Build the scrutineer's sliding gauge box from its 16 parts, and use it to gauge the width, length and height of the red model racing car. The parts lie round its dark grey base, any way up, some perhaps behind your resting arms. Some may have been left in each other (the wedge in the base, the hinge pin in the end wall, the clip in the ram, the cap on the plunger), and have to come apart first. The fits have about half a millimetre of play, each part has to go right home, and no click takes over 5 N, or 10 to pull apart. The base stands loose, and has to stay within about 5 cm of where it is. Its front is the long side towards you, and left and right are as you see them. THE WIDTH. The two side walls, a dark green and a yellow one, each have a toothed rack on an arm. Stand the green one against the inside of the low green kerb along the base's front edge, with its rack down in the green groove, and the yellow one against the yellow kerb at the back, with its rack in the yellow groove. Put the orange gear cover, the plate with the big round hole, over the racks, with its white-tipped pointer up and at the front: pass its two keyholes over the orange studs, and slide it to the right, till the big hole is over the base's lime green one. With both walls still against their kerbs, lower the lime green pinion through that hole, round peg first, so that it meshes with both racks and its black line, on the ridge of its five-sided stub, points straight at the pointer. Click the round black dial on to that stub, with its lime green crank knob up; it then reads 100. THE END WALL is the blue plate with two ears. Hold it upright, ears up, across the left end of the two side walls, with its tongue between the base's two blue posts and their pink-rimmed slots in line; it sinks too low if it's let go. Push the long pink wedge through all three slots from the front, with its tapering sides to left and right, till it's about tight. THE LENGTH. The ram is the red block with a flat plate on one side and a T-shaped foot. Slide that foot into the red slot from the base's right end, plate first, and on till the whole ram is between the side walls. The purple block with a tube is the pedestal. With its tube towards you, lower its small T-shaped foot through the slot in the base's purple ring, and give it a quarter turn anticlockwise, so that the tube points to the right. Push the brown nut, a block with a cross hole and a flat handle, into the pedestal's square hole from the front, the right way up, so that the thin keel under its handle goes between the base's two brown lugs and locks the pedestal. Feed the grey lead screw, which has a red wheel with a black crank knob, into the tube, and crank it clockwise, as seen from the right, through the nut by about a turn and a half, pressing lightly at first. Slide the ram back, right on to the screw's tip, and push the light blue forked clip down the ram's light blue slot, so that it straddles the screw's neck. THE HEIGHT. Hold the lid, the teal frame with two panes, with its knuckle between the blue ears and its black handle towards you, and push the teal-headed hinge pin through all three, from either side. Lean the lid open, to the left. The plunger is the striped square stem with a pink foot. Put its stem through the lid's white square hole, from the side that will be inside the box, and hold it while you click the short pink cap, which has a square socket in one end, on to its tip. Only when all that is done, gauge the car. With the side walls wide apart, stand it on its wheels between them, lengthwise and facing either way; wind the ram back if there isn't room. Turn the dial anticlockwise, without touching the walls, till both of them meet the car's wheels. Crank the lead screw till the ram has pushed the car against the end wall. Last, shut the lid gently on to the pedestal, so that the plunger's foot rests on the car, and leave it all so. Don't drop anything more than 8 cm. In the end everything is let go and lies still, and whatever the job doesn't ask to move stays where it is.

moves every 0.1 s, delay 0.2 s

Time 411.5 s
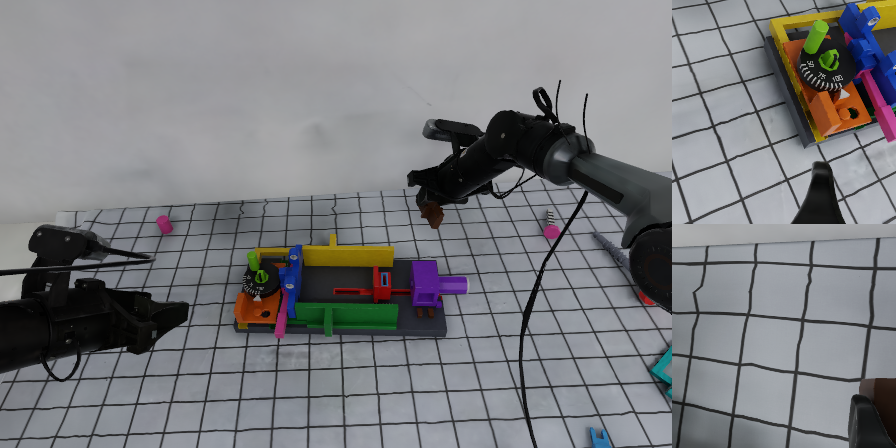C547 R531625380463584539593534514022 L447601314543567561590472467052

R468494477494498510490 L502506502497489497500
R467492475494499511490 L503506502497489497500
R463491471493498512490 L504507502496487496500
R469492477494498509490 L502504502498490497500
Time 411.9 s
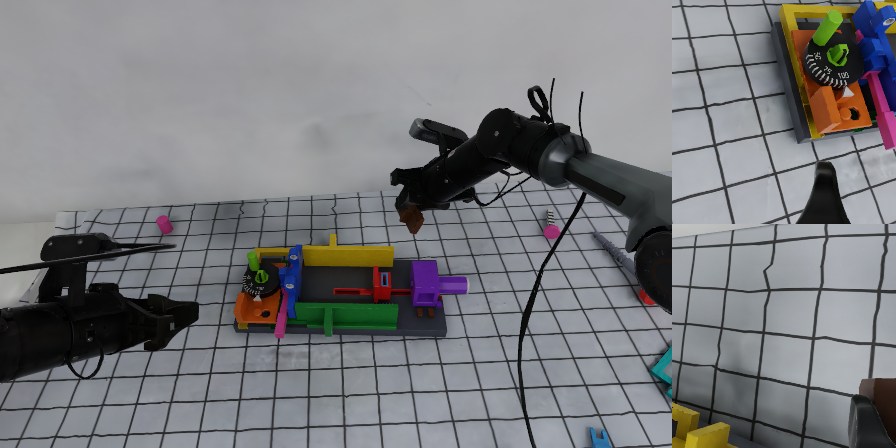C547 R521622373453581534588546512022 L449604315539569561592465481052

R469492476494498510490 L502503502499490497494
R468492473493498511490 L503504502499489497494
R465492469491498512490 L505504502498487495500
R471494476493498509490 L502501502499489496500
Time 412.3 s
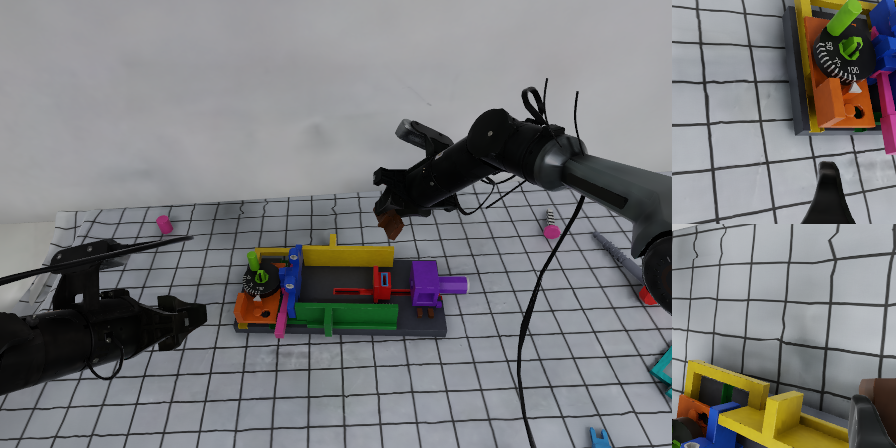C547 R513618368444578529583556509022 L450607315536570562591461491047

R471494474493498509490 L502501502500489496500
R469494471491498510490 L503501502501489496500
R465493466489499512490 L504502501501487495500
R473496474492499509490 L502499502501490496500
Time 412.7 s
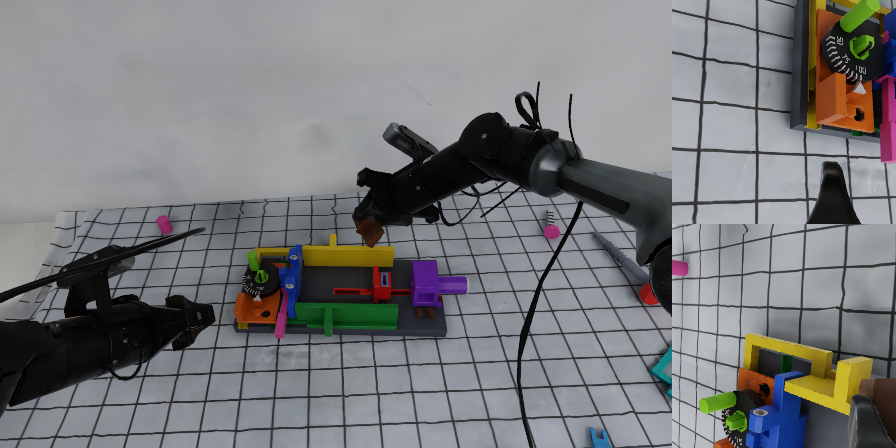C547 R504615361436573524576565505022 L452609315532570563589455505047

R474495473491499509490 L502498502501489495494
R472494471490499511490 L503498502502488494494
R469493467488499512490 L504499502502486493500
R467491464487499513490 L504498502503485492500
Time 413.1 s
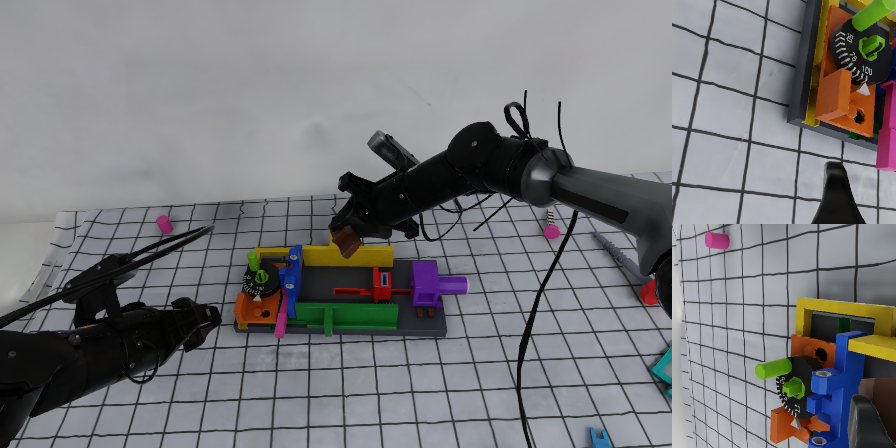C547 R496612353428567518568573499022 L454611315529570566584449517042

R467489463487499513490 L505496502503485491500
R470489465488499512490 L504496502504486491500
R471488464487499513490 L505495501504486489494
R471487463486499513490 L505494501505485488494
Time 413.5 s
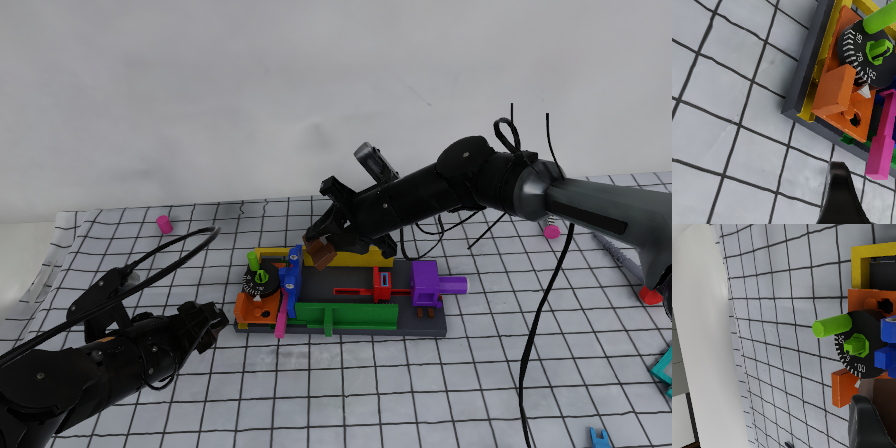C547 R486608343419558511556582487022 L456612314525568569575442530042

R475489467488499511490 L504493501505487489500
R479490471490499509490 L504492501506486487500
R483492475491499508490 L506490500507485485500
R489496483494499505490 L508487500509485482495
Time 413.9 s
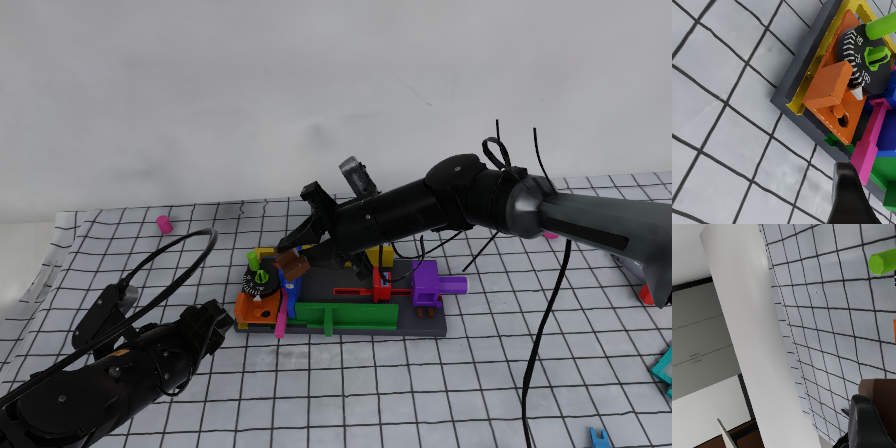C547 R478604334413548506546586476022 L458612314521564574562433541036

R493500488496498503490 L509485500510486481495
R496502492 L509483499510487480500
R497503492 L510481498511489479500
R498503493 L510479497511490478500
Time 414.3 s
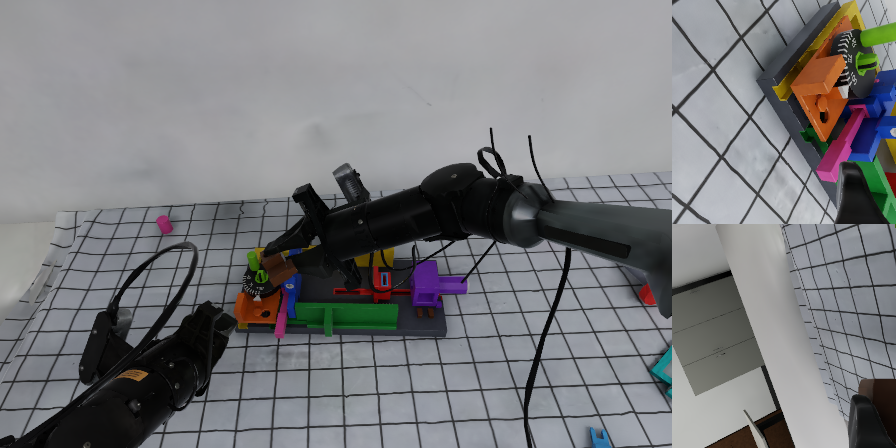C547 R476602332411544505541586471022 L460611312520556580539420546032

R497503493 L511478497511491477500
R498503494 L511477496510493477500
R498503495 L511476495510494477500
R499503497 L511475494510495476500
